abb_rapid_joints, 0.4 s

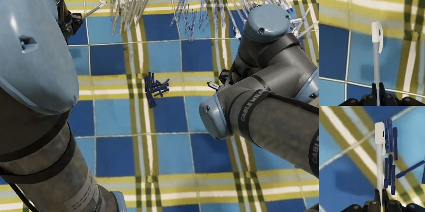R joints -61 -92 -140 -40 89 -122, 373 -204 14, -1 -4 -100, 48 87 -4, 7. L joints -75 -105 -116 -48 90 -179, 522 255 50, 0 0 -100, -25 97 0, 7. Camera -16 -14 844, 40 2 -91, 1 -100 -1
T_ROB_R: MoveAbsJ [-61.1,-91.5,-139.8,-40.3,88.6,-122.4], vmax, fine, tool0;
T_ROB_R: g_MoveTo 7.0;
T_ROB_L: MoveAbsJ [-74.5,-105.3,-116.4,-48.2,90.0,-179.5], vmax, fine, tool0;
T_ROB_L: g_MoveTo 7.2;

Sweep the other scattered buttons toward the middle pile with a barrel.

T_ROB_R: MoveAbsJ [-54.4,-98.7,-131.5,-41.5,88.7,-118.3], vmax, fine, tool0;
T_ROB_R: g_MoveTo 0.0;
T_ROB_L: g_MoveTo 0.0;
